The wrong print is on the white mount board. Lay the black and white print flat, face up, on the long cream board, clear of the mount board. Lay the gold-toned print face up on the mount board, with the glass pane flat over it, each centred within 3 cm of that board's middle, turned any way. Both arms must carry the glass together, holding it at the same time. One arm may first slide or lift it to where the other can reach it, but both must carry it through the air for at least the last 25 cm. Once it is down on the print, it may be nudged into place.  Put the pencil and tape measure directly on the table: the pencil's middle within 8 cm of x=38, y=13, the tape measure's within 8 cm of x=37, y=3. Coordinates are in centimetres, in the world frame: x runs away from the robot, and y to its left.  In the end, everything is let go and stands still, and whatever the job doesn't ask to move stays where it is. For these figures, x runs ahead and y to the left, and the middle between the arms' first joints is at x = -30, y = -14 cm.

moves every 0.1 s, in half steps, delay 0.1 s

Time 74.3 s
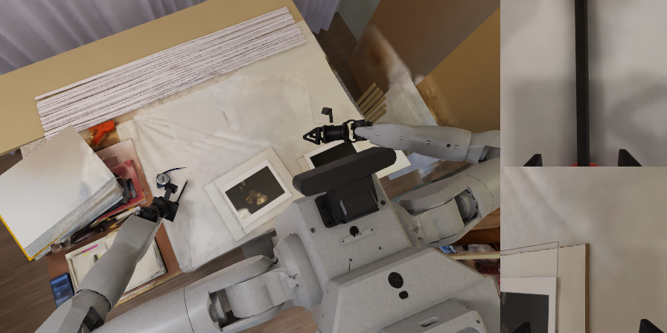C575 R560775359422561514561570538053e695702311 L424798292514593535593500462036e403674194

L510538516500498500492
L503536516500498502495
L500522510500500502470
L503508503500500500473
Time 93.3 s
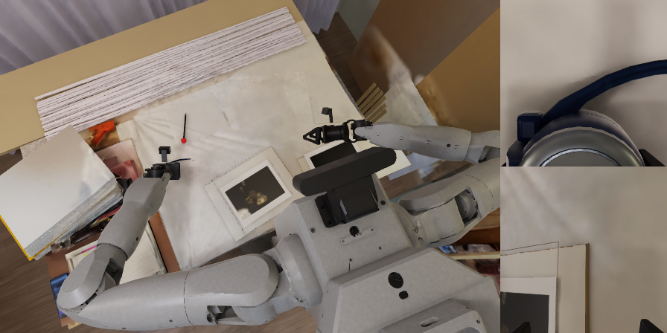C575 R560775359422561514561570538053e695702311 L417804331499593538600500502055e402697219

L502480502
L502460502
L498444498
L493432508
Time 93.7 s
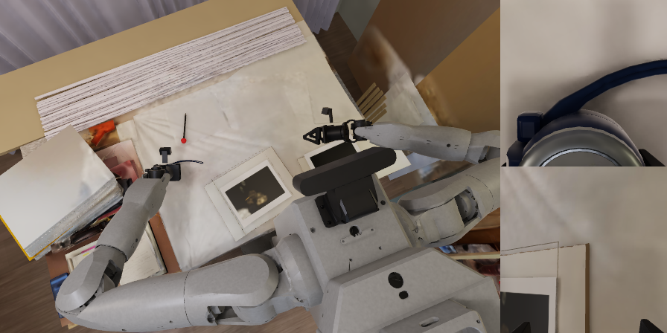C575 R560775359422561514561570538053e695702311 L418802329501593536600499502055e402696217

L490450512
L494476510
L497496503
L498496502
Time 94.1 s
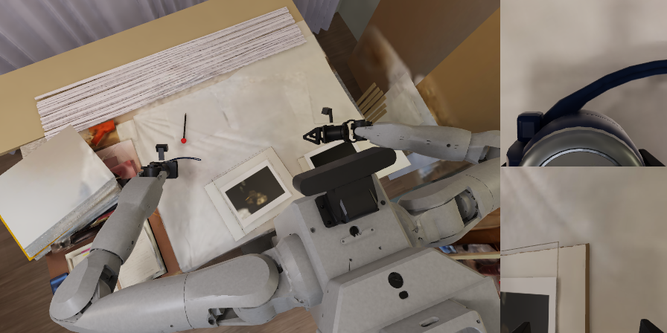C575 R560775359422561514561570538053e695702311 L417795330500593537600499502055e401693215

L499496504
L499496504
L499496504
L499496504
L499496504
L499496504
L498496502
L498496502
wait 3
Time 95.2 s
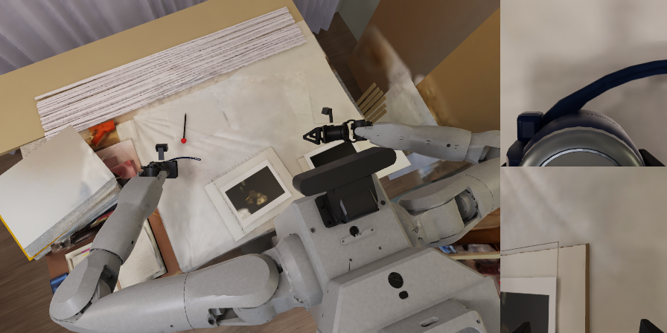C575 R560775359422561514561570538053e695702311 L416794330499593537600500502055e401693216

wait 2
L513500522
L526500541
L539500565
L547500574
